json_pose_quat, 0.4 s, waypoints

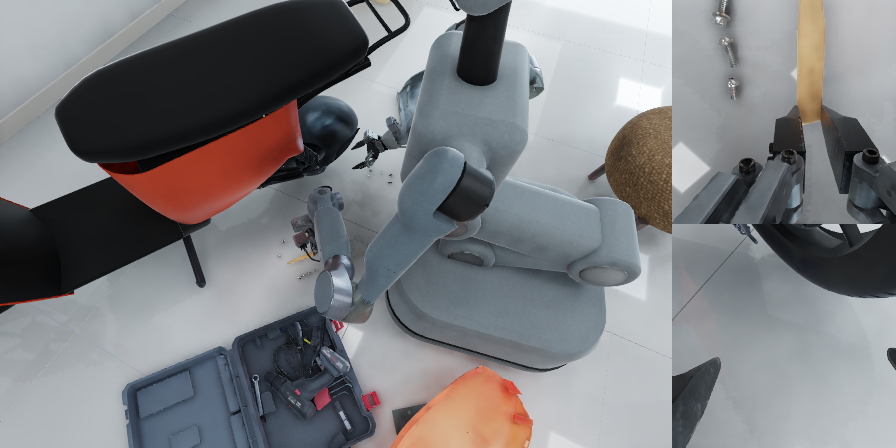R 285 -329 105, 77 23 -60, 27 -96 -2, 101. L 321 80 41, 11 8 -99, 61 -80 1, 14. Camera 94 626 1244, 13 -49 -86, -96 -27 1
{"right": {"position": [0.285, -0.329, 0.105], "rotation": [0.071, -0.886, -0.115, -0.443], "gripper": 0.101}, "left": {"position": [0.321, 0.080, 0.041], "rotation": [0.019, -0.945, -0.319, -0.064], "gripper": 0.014}}

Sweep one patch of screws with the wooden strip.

{"left": {"position": [0.364, 0.052, 0.042], "rotation": [0.015, -0.970, -0.233, -0.069], "gripper": 0.000}}
